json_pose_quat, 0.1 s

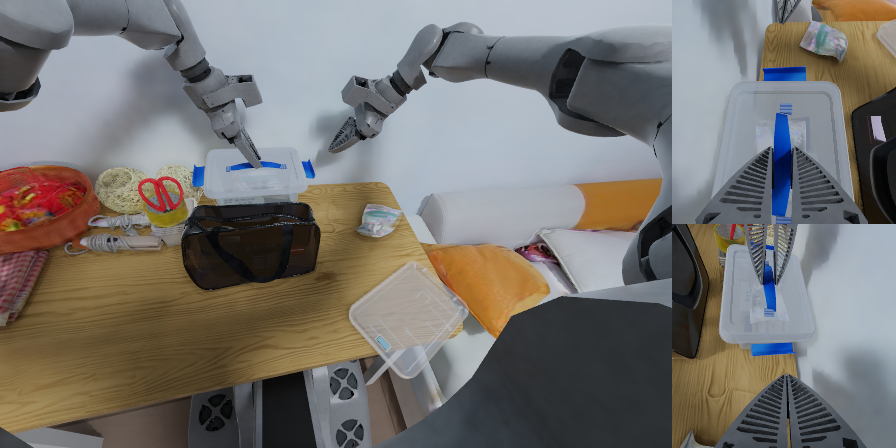R 545 -189 205, 25 47 -85, 97 -7 25, 0. L 532 27 179, 7 -39 -92, -100 -6 -5, 23. Base. Head -15 49. Camera -115 9 633, 64 -24 -73, -21 -97 14
{"right": {"position": [0.545, -0.189, 0.205], "rotation": [0.081, -0.681, -0.679, -0.263], "gripper": 0.000}, "left": {"position": [0.532, 0.027, 0.179], "rotation": [0.119, 0.711, -0.674, 0.164], "gripper": 0.023}, "base": [0.000, 0.000, 0.000], "head": [-0.259, 0.853]}

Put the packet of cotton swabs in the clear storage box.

{"right": {"position": [0.547, -0.191, 0.202], "rotation": [0.083, -0.683, -0.677, -0.260]}, "left": {"position": [0.530, 0.024, 0.176], "rotation": [0.119, 0.709, -0.675, 0.163], "gripper": 0.038}, "head": [-0.259, 0.850]}
